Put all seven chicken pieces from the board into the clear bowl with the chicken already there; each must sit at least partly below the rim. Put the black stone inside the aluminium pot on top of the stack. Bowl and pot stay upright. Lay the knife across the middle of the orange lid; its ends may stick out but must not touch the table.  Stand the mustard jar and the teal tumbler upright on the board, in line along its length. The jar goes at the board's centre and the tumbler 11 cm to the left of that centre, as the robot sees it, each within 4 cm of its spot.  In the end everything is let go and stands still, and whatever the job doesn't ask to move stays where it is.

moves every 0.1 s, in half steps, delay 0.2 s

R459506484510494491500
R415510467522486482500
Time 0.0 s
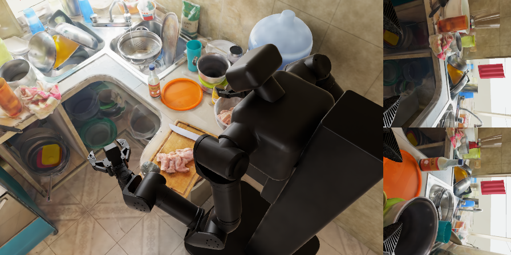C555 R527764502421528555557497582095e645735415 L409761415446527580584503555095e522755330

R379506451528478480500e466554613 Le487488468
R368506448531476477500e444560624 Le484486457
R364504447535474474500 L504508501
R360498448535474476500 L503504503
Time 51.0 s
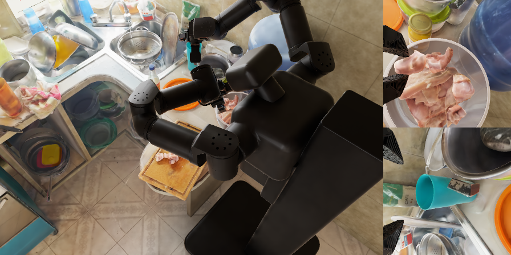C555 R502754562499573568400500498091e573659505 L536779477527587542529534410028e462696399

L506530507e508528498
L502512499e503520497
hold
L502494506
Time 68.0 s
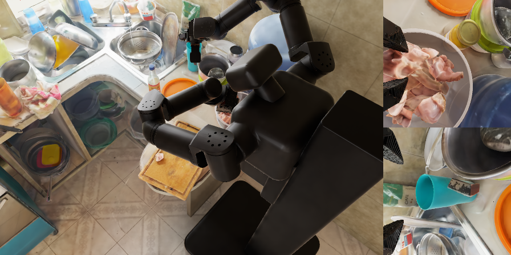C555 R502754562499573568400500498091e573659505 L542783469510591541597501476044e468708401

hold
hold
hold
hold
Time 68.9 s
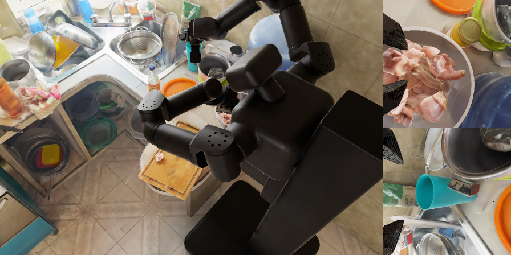C555 R502754562499573568400500498091e573659505 L542784468510591540597500475054e467708401

L439430458494498502500
L405472453492494502500e445482432
L391512448490492503500e449502418
L387534439486490502500
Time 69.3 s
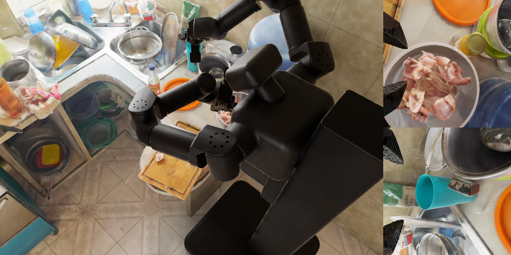C555 R502754562499573568400500498091e573659505 L534774460509593535597500476056e461702395

L389532438486492502500
L386528437486492502500
L383526434486492502500
L380522430486492504500
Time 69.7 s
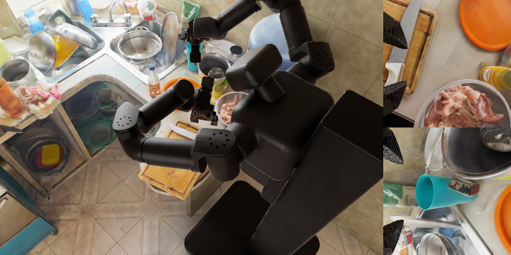C555 R502754562499573568400500498091e573659505 L514779450506596528598499481056e452702381

L380516430485492504500
L382510430485492504500
L380506430486490504500e490488432
L390502436488490503500e494490439
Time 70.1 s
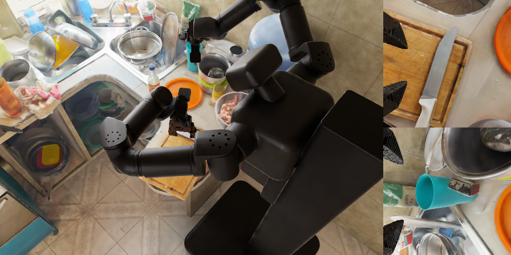C555 R502754562499573568400500498091e573659505 L488785433503599515599499485056e447698363

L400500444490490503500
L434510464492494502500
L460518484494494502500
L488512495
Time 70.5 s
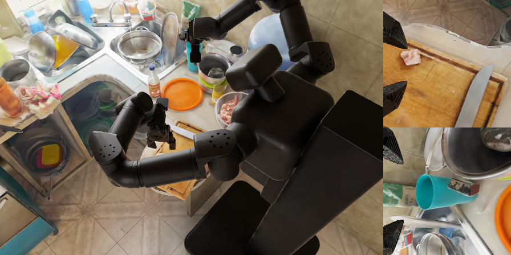C555 R502754562499573568400500498091e573659505 L469786420501600507599499490056e446696353

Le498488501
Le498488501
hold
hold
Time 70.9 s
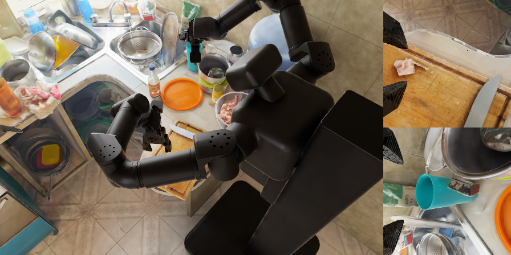C555 R502754562499573568400500498091e573659505 L464789418501600504600500493056e446696352

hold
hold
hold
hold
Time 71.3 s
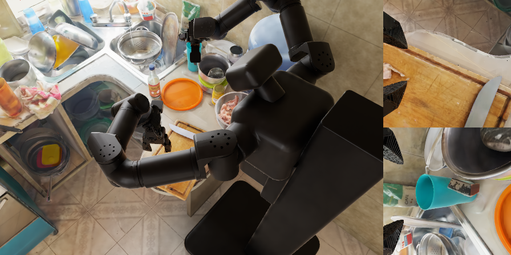C555 R502754562499573568400500498091e573659505 L464789418500600504600500492056e446695352

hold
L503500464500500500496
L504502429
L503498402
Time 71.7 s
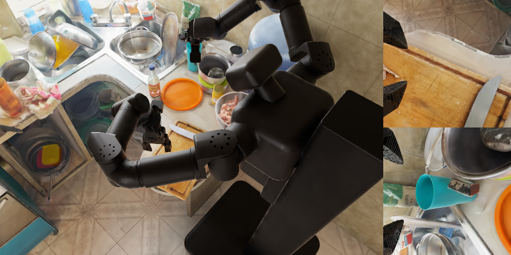C555 R502754562499573568400500498091e573659505 L464789418500600504600500492056e446695352

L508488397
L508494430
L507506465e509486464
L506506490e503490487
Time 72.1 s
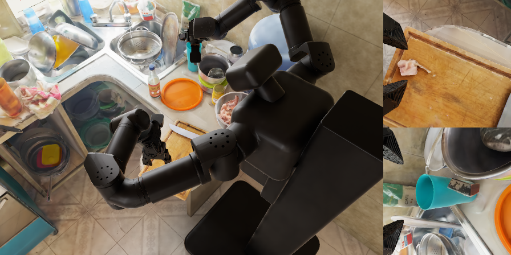C555 R502754562499573568400500498091e573659505 L465788399500600504600500492053e448694335

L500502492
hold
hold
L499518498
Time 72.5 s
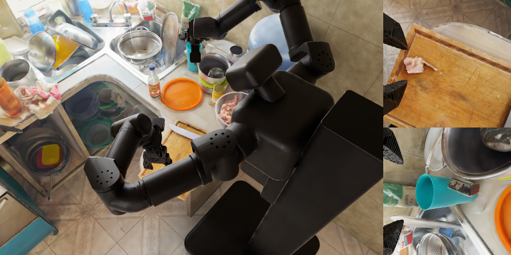C555 R502754562499573568400500498091e573659505 L466789396500600504600500492053e449692331

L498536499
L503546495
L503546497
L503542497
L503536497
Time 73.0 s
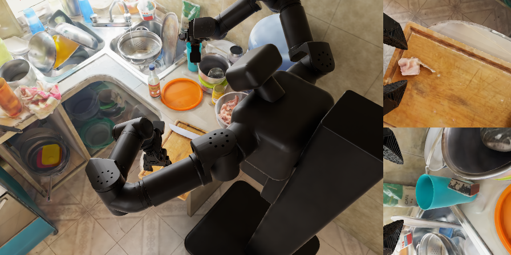C555 R502754562499573568400500498091e573659505 L465794397500600505600501492053e449695331

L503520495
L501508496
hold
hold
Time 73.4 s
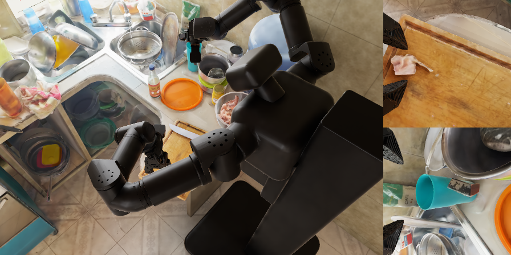C555 R502754562499573568400500498091e573659505 L466800397500600504600500492053e449697333

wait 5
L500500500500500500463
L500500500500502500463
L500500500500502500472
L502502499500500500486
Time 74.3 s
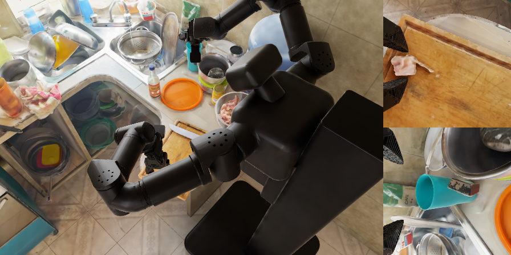C555 R502754562499573568400500498091e573659505 L466800396500600504600500492038e449697333

L502498499500500500487
L502498499500500500488
L502472499502500499472
L502446499502500499472
